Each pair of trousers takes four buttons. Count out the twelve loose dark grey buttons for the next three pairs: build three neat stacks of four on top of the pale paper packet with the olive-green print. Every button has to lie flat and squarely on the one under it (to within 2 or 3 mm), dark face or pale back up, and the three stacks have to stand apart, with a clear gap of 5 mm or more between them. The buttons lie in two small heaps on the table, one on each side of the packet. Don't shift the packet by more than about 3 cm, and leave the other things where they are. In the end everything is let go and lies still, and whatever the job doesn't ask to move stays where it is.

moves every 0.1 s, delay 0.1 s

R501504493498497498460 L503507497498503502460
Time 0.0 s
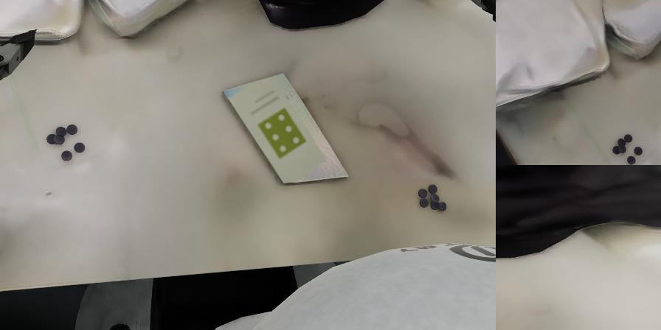C576 R611651334487558580599499517120e631644212 L462643305519556581598498478120e474633183

R503509485495495497460 L505513495495505504460
R506514475492493495460 L509522492492508506460
R507517470491491493470 L512526491491511507470
R506514475493493494482 L510522491493509506482
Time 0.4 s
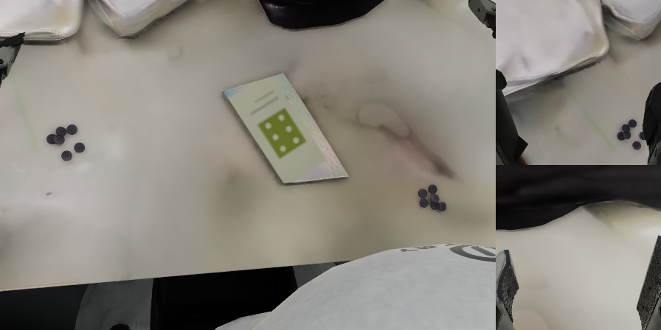C576 R612656326483566573596495527068e635642208 L464650302522564574595504469067e471633183

R506514474494494495492 L509521492494507505493
R506516470494494496500 L510523491493507505500
R508520467493494495500 L511525490493508505500
R506515476495496496500e516488482 L509518493495506503500
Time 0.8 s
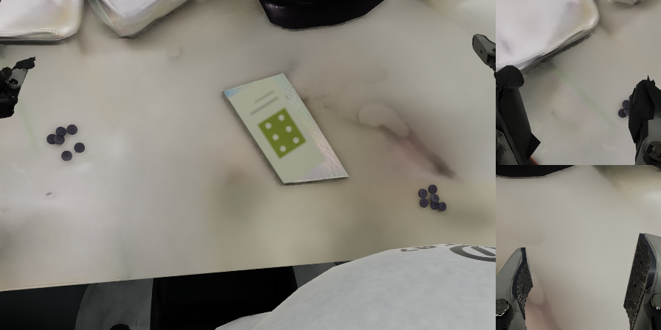C576 R614662314481573565593492536061e640639200 L467658299523572566591508459060e468631183

R505514476495495496500e517486482 L509517494495506503500
R505516471495494496500 L509519493494507505500
R507519466494493495500 L510521492493507505500
R505513477495496497500 L507514494496505503500
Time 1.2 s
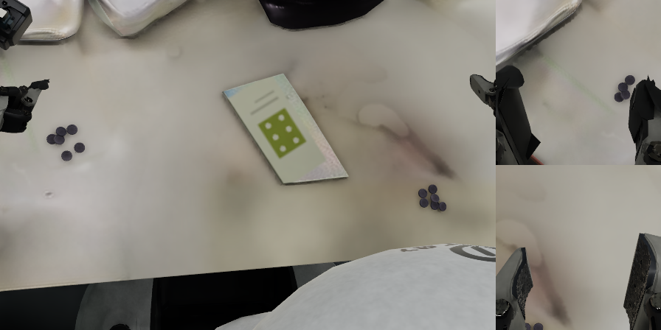C576 R616668304481579559589489544061e645634193 L470665296524578558587510451060e465630183

R505512478495496497500 L507514495496506503500e487494501
R505515472494494496500 L508519493494507505500e482493503
R505517471494494496500e513482484 L508520492493507505500
R505516471493493495500e514482486 L510520491493508505500
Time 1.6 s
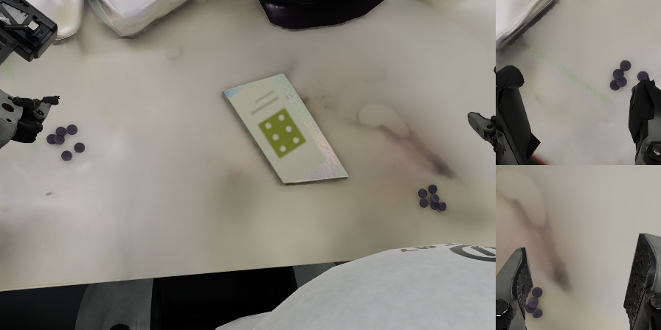C576 R618674294481584551586489550061e648629186 L472672294523583550582511444060e461629184

R507517468492492494500 L509520492493509506500
R505512477494495496500 L508514494495506504500
R504511480495495497500 L507512496495506504500e483493508
R504511480495494496500 L506513495494507504500e479492510
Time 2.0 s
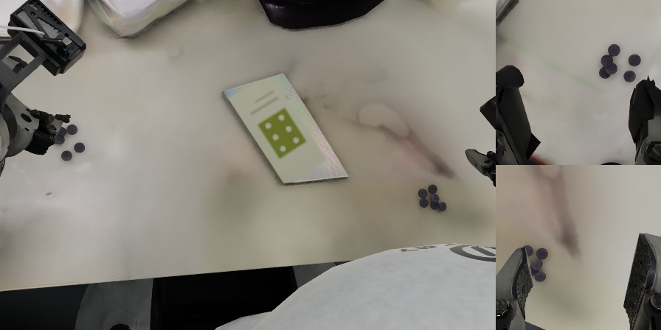C576 R620679284482589542580489559061e652624182 L475677292522588542575512435060e457628187

R504510482495495496500 L504512495495506504500
R503508485496496497500 L504510496496505503500
R502507487496496497500 L505509496496505503500
R502506488496496497500e511491502 L504508497496504503500e485493509
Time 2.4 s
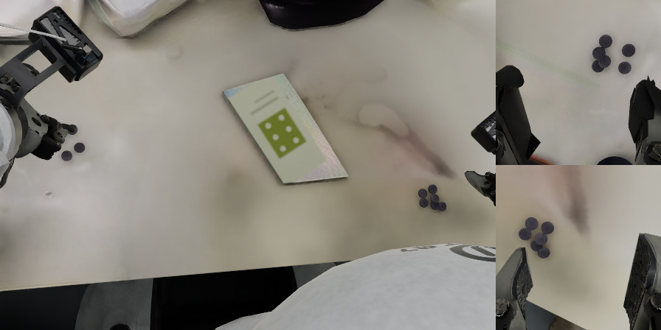C576 R622683278484592536576489564061e654621181 L476681290520592535570511429060e452626190

R501504492497496498500e511492503 L504506498497503502500e484492508
R501504493497497498500 L502505498498503503500
R501504493497497498500 L503505498498503502500
R501504493497497498500 L502505497497503502500
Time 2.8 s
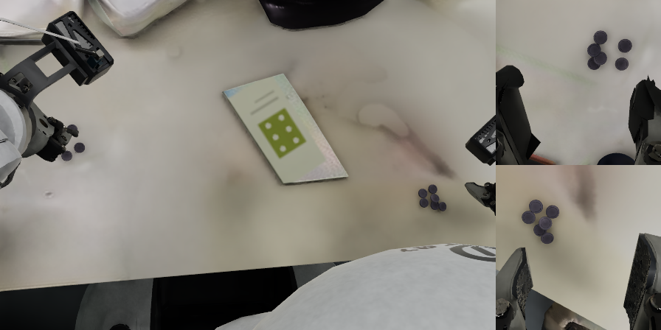C576 R622684275485594531573489568061e657619182 L477683289518593531567511426060e448625193

R501504494497497498500 L502504498497504502500e488494510
R500504495 L502503499498503501500e486492508
R500503497498498499500e511493507 L501503499498503502500
R501503496497497498500e515492511 L502503498497504503500
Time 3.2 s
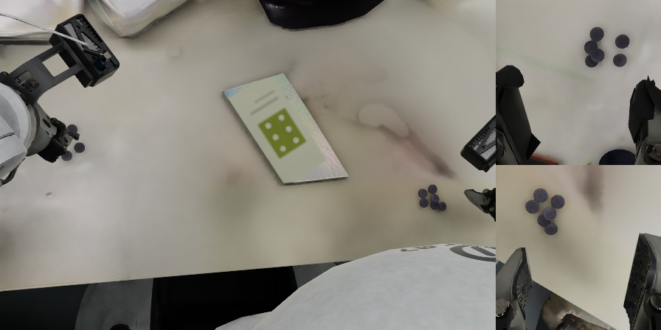C576 R622685273486595528571490570061e658618183 L477684289517595527564510423060e445623196

R502502496498497498500 L502502498497503502500
R501501499 Le494496505
Le494495502
hold
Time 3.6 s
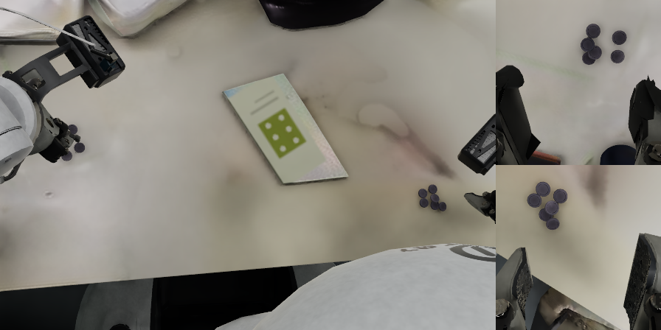C576 R623686273487596526569490572061e661616185 L477684289516596525561510422060e444623198

hold
hold
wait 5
L501507496497499502460
L502513492495498504460
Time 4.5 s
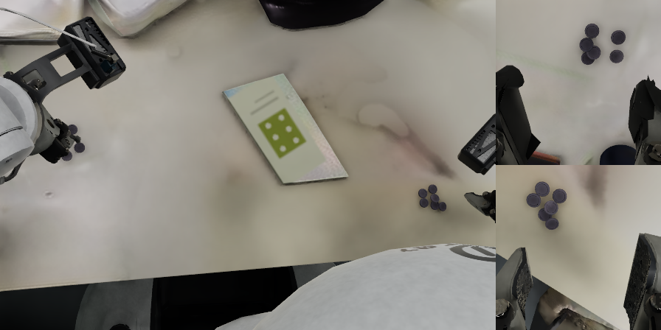C576 R623686273487596526569490572061e661616185 L478686288515596523562509422048e443622199

L504517489492498505470
L504517488491498505489e494498516
L504515491492498504500e490495518
L500512492494499505500
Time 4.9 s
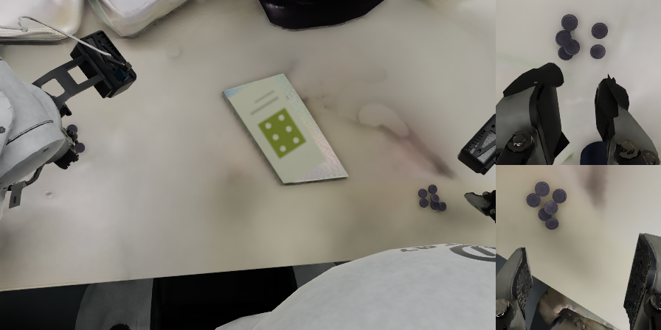C576 R623686273487596526569490572061e661616185 L479692284508599513564504423018e443623203

L501509494495499503500
L502508495496499502500e493495512
L502506496497499502500e489491514
L499505496497500503500
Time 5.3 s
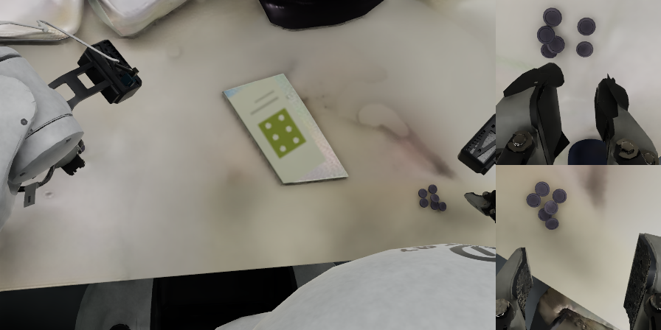C576 R623686273487596526569490572061e661616185 L479696281504600507565502424018e442623208

L501504497497500502500
L501505497496499502500
L501505497495498503500e494494517
L501504497496499503500e490490519
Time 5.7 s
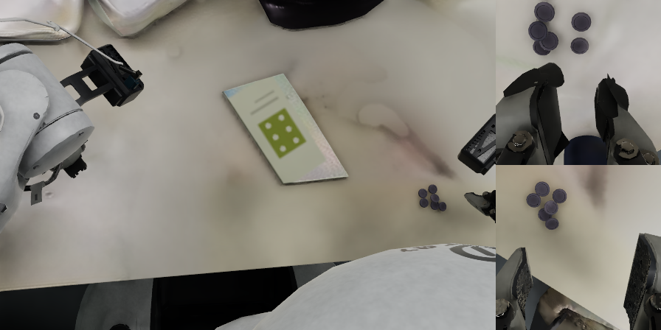C576 R623686273487596526569490572061e661616185 L480698280502600501567500426018e440622211

L498501500
hold
hold
hold
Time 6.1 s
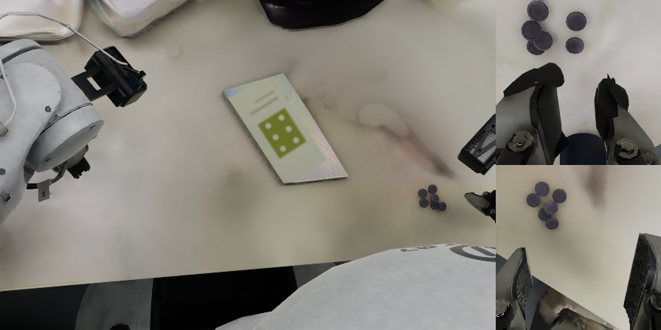C576 R623686273487596526569490572061e661616185 L480698280499600500566500425018e438620215

hold
L501502501
L502504502
L503505503e496495510
L504505503e494492512
L501504504
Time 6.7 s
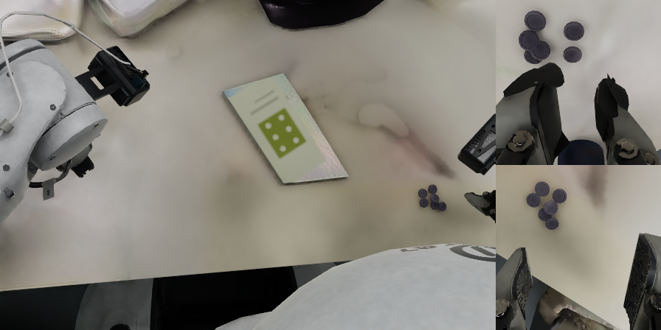C576 R623686273487596526569490572061e661616185 L481700281499600500567500425018e438620217

L503504503
L503505503
L503506502e497495510
L503506502e495493511
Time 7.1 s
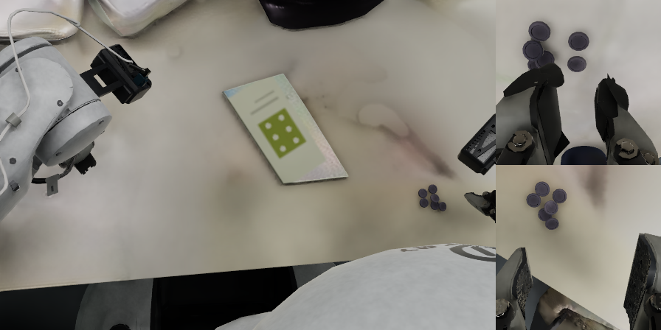C576 R623686273487596526569490572061e661616185 L482702281500600500567500426018e438619220

L501505503
L502505503
L503505502
L503506502e499497508
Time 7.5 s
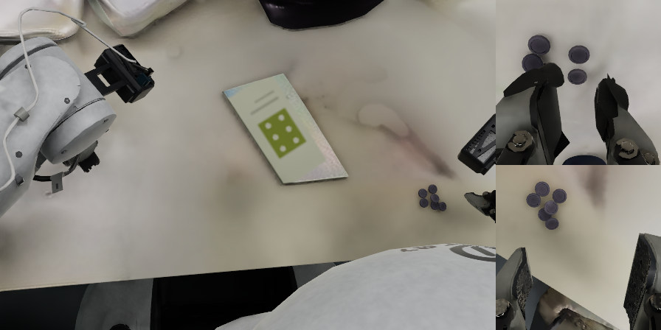C576 R623686273487596526569490572061e661616185 L482704282499600500567500425018e437618223

L503505502e497495509
L500504502
L501505502
L502506501
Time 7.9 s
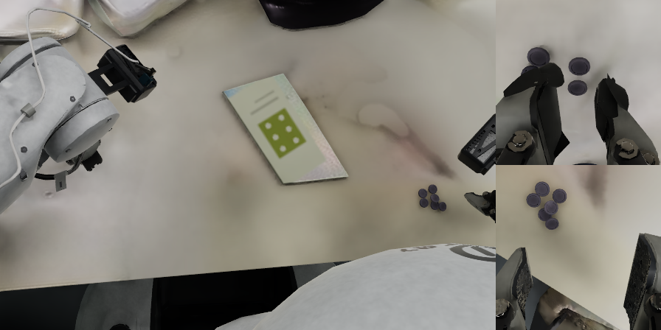C576 R623686273487596526569490572061e661616185 L483706283499600500567500425018e437617225

L503506501
L502506501e499497507
L502505501e498496507
L499505501
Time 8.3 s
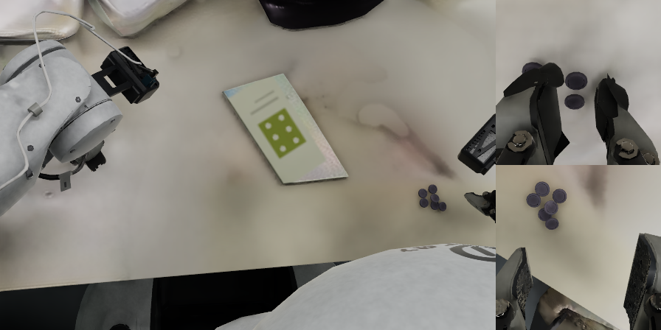C576 R623686273487596526569490572061e661616185 L484708283499600500566500425018e438617226

L500504500
L501503500
L501502500
L501502500
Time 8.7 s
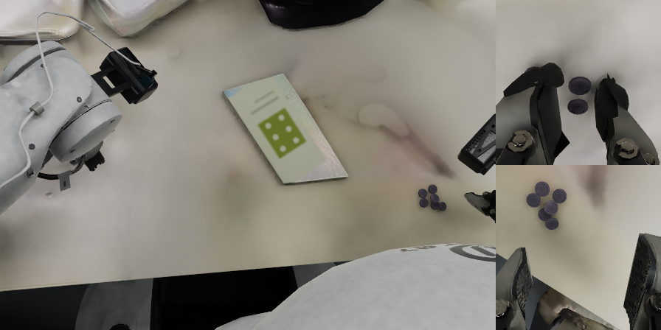C576 R623686273487596526569490572061e661616185 L483709283499600500567500425018e438617227

L501502500e497496505
L501502499e497495506
L499501500
L500501500
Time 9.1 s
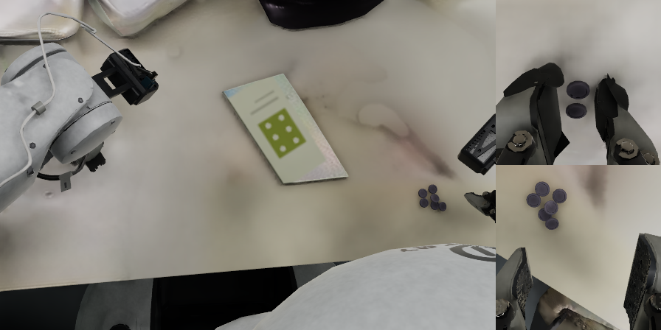C576 R623686273487596526569490572061e661616185 L484710283499600500566500425018e437616228

L501502500
L501502501
L501502500
L500500500
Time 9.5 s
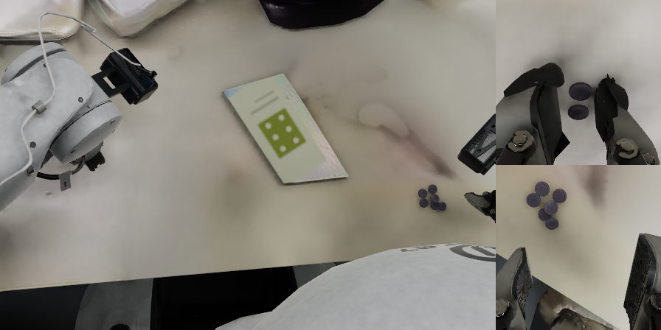C576 R623686273487596526569490572061e661616185 L484710284499600500567500425018e437616228

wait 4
L501501498
L501501498500500500491
L501501499500500500491
L501501499500500500494
hold
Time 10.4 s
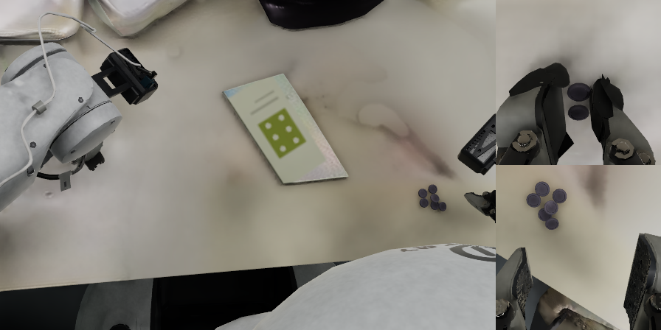C576 R623686273487596526569490572061e661616185 L484710284499600500566500425012e437616228

hold
hold
L501500499500500499506
hold
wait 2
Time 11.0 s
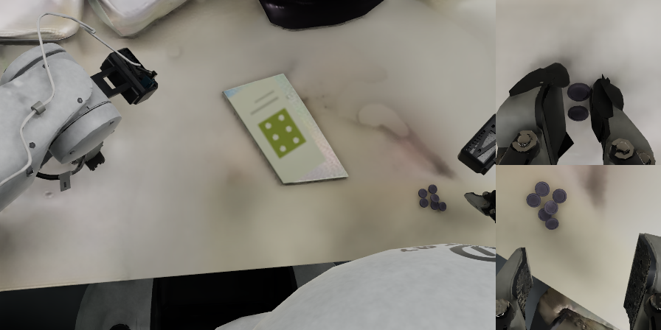C576 R623686273487596526569490572061e661616185 L484710284500600500567500425012e437616228

hold
R500502499499499499460 L500498499
R499504498497498499460 L500495499
R499507497496496498471 L499491500
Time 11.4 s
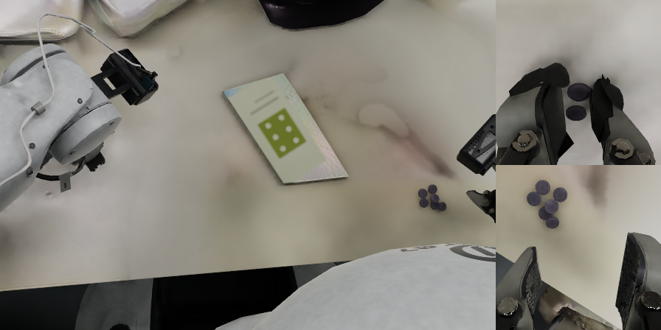C576 R623687272487596524568491573030e662616187 L484710283500600500566500425012e437616228

R499509497496495497489e513496517 L499488502
R499511495496495497500e514495519 L505481505501501500500
R499511495495495497500 L512475508501502500500
R498510496496496497500 L524479512501504500500e505500517
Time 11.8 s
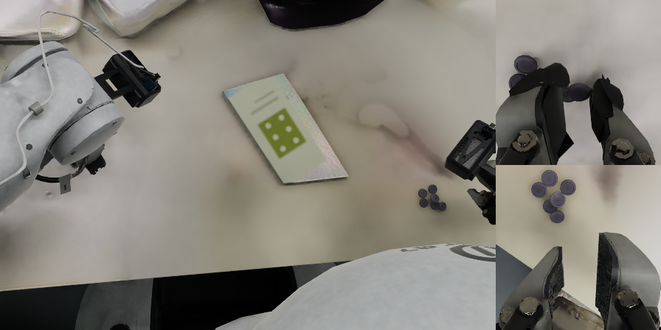C576 R623691270490598517562493578020e666615192 L486704282499600498565499424012e437615230

R498508498497497497500 L533485514501504500500e512504523
R499507497497497498500e510495515 L534490511501505499500
R499506498498497499500e512492516 L534494511501505499500
R501505498498497498500 L534497511501504500500
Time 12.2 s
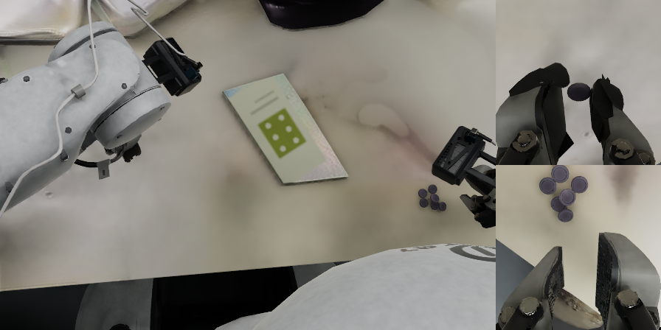C576 R622693269492599513558494581020e667616197 L498700286499600499560500420012e442617237

R499505498497498498500 L538498510500504500500
R499503499 L526498508500503500500e513499523
R498503500499498500500e508494512 L526499509500503500500e513496525
R498504498498498499500e509492514 L528500512501504501500
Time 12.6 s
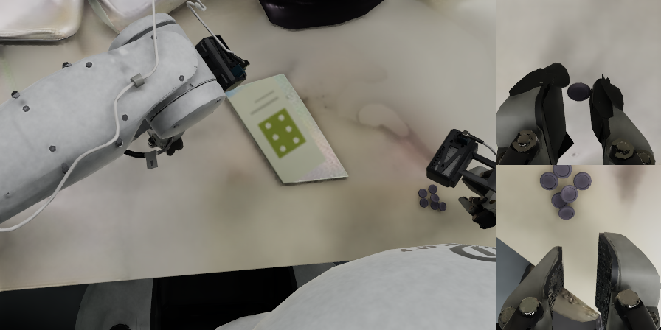C576 R622695268494599510556496582020e669615200 L510700289499600499557499418012e450620244

R501504498498497498500 L537500511501505500500
R500503499 L525500507501503500500
R500503499499499499500 L525500508500503500500e517495522
R499503499498498499500e505497512 L529502509500504500500e522493526
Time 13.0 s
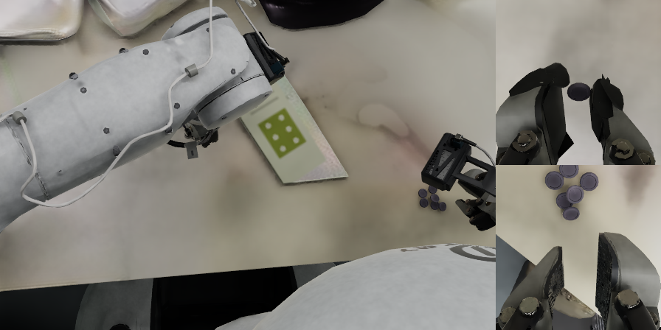C576 R622696267496600507554496584020e671613204 L522701291500600498552499415012e458621252

R498503499498498499500e506496515 L536501514501505500500
R501502501 L525501509
R500502500499499499500 L525501508500503500500
R499502499498498499500 L525503508500504501500e523493519
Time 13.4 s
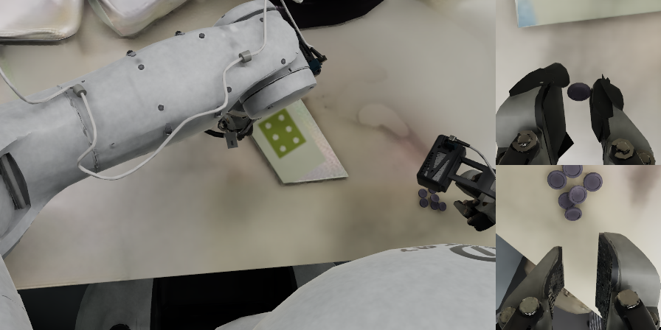C576 R622697267497600505552497585020e672612208 L534702295500600499548499412012e467620259

R498502499e503498511 L528502508501505500500e524490520
R498502500499499500500e505495512 L518501509502503501500
R501501500 L514502506500503500500
R500501500499499499500 L513502505500503500500
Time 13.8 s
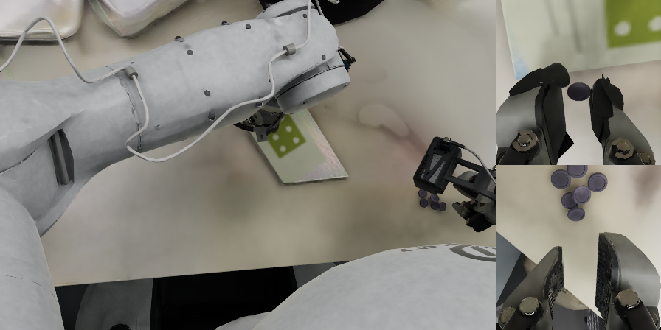C576 R622698267498600503550498587020e673612210 L543703297500600499543499410012e475618264

L512501505500503500500e511491511
R498501500e503497509 L510501504e509489512
R499501500499500500500e504495510 L506500506502502501500
R501501500 L505500505
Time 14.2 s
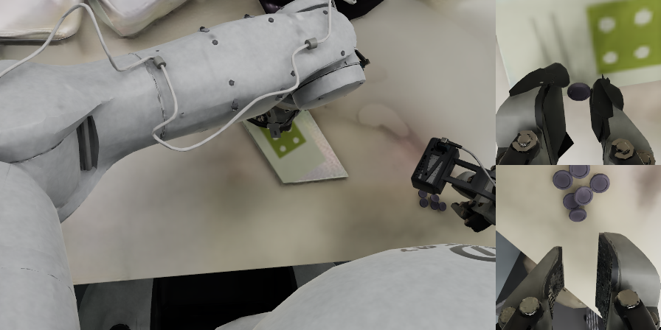C576 R622699266499600502549499587019e674611212 L547704298499600499540500408012e479617267

L504500503
R499500500499499500500 L504500503500501500500
R499501499e503496510 L505501503500502500500e505490509
R498501499499499499500e503495511 L507500503500503499500e506489510
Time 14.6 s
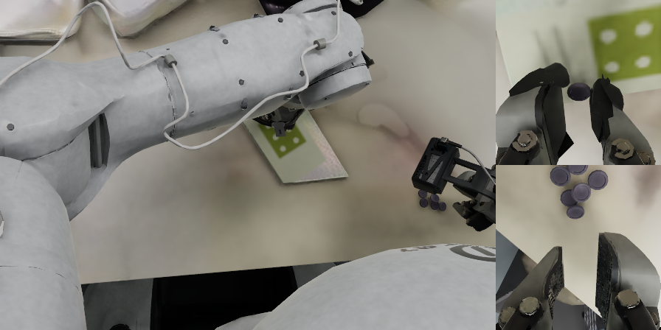C576 R621699266499600501549500587019e674611213 L549705298500600498539499408012e481616268

L502499505
L501499503
hold
hold
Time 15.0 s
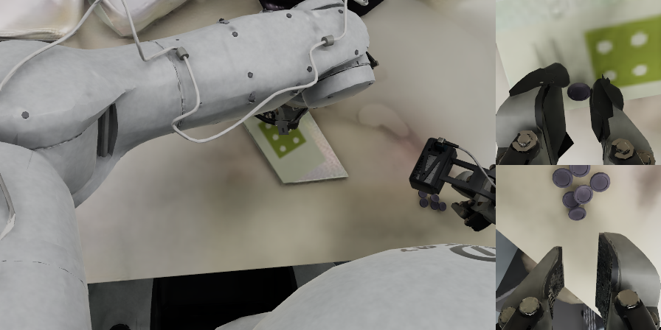C576 R622699266500600501548499588019e674610215 L550705299500600499537500407012e482614270

hold
hold
hold
hold
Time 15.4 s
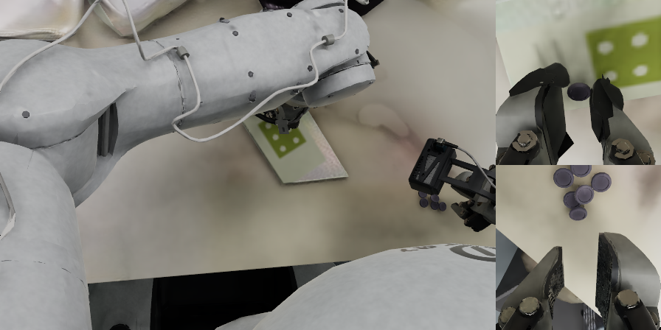C576 R622699266500600500548500588019e675610215 L550704299500600499537500407012e483614270

hold
L502502500
L503503499
L503503499
L502504498
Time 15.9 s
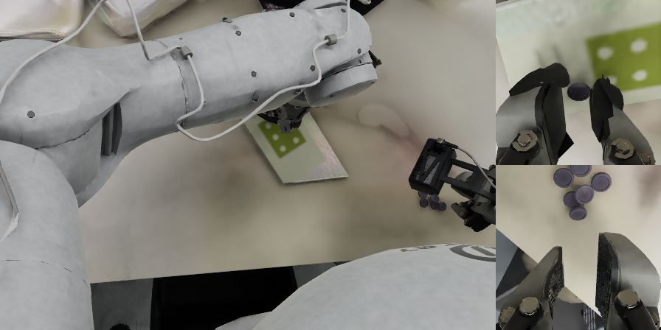C576 R622699266500600500548500588019e675610216 L551705300500600500537500407012e484613270

L502505499e505496504
L501506498e505495504
L499505502
L499504501
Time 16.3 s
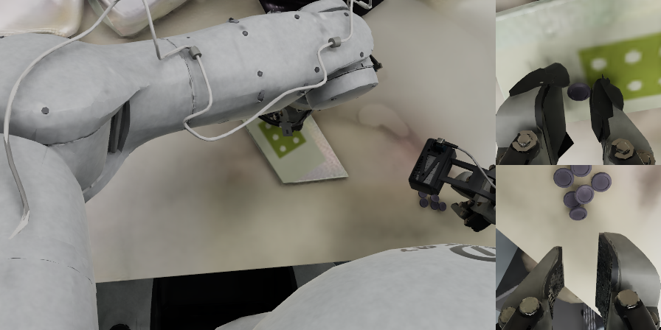C576 R622699266500600500548500588019e675610216 L552707299500600499537500407012e485613271

L499503500
L499502499
L499503499
L499503499
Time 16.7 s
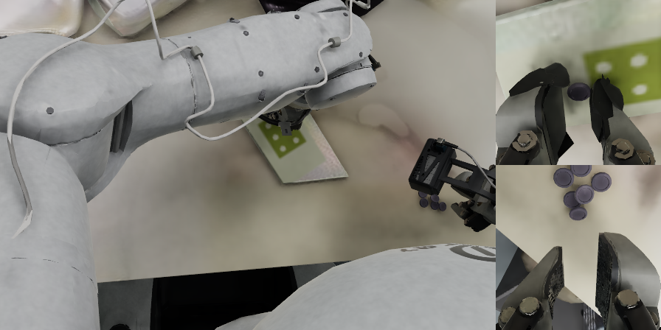C576 R622699266500600500548500588019e675610216 L551707300500600500537500407012e485612271

L500503498e502496503
L500503498e503495504
L499502501
L498502502
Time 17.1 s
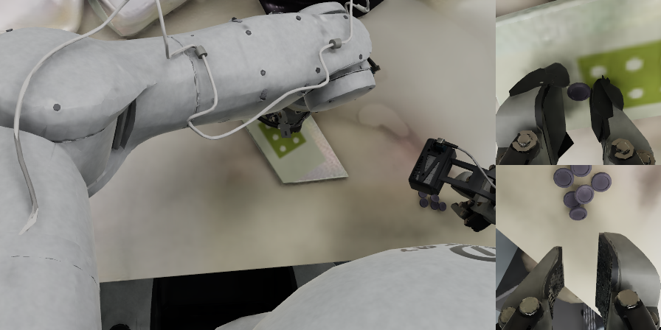C576 R622699266500600500548500588019e675610216 L552708299500600499537499407012e486612272

L500500500
hold
L499499500
hold
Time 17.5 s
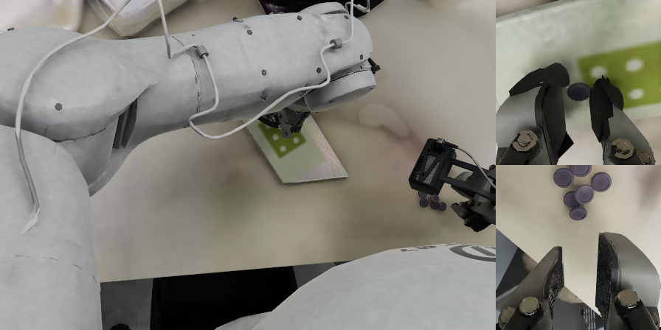C576 R622699266500600500548500588019e675610216 L552708299500600499537499407012e486612272

hold
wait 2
R501503500
R501506499
R502507499
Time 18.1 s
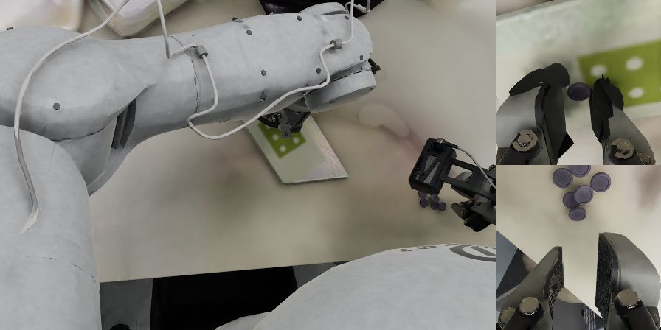C576 R622700267501600501548499588019e675610216 L552708299500600499537500407012e486611272

R500507498
R500505498e502497504
R499506497e502497505
R502506499
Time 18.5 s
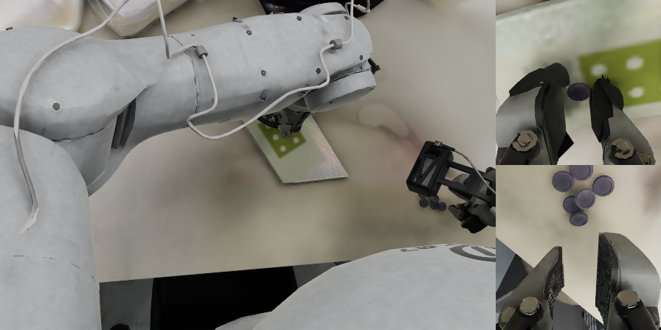C576 R622702266500600500548500588019e675610216 L552708299500600499537500407012e486611272

R502507499
R501507500
R500508499
R499507499
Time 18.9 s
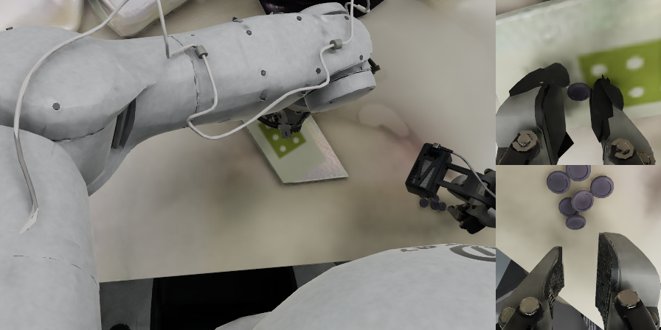C576 R623705266501600500548499588019e674610216 L552708299500600499537500407012e486611272

R499507499
R499507499
R499508498e500500503
R499508499e500500504
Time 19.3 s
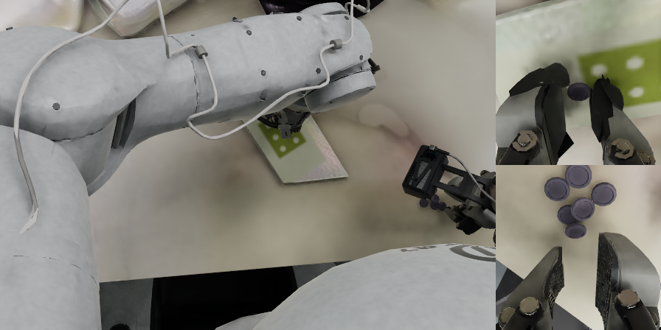C576 R623708265500600500548500588019e674611216 L552708299500600499537500407012e486611272

R501504500
R500503501
R499504500
R499504500
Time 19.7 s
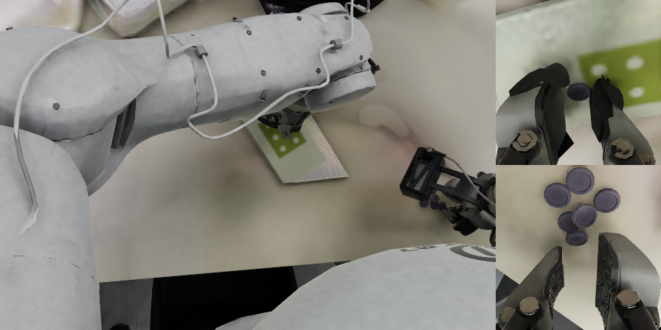C576 R624709265501600500548499588019e674611217 L552708299500600499537500407012e486611272

R499503500
R499503500
R498502500
R498502500
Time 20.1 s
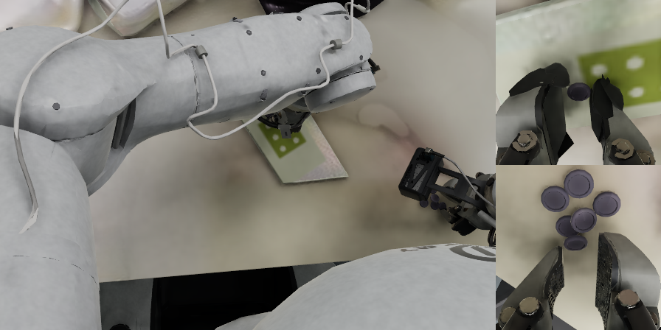C576 R624710265501600500548499588019e674612217 L552708299500600499537500407012e486611272

R498502500
R498502500
R498502500
R498502500
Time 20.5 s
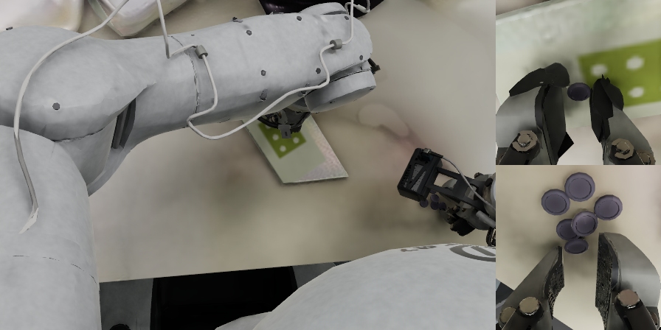C576 R624711265501600500548499588019e673612217 L552708299500600499537500407012e486611272

R498502500
R499502500
R500500500
hold
R500499500
hold
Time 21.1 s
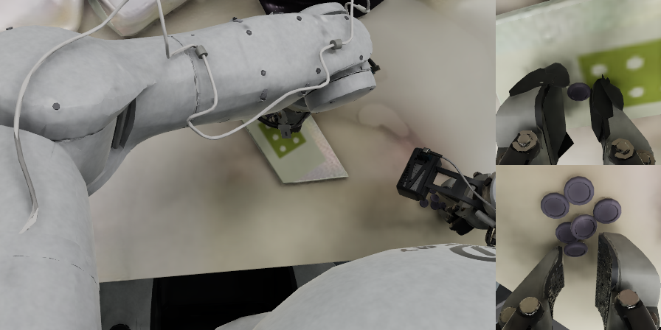C576 R623711265500600500548500588019e673613217 L552708299500600499537500407012e486611272

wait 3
R498500500
R497501500
R497500500500500501490 L500500500500500500514
R498500500500500500490 L500500500500500500507
R499500500500500500494
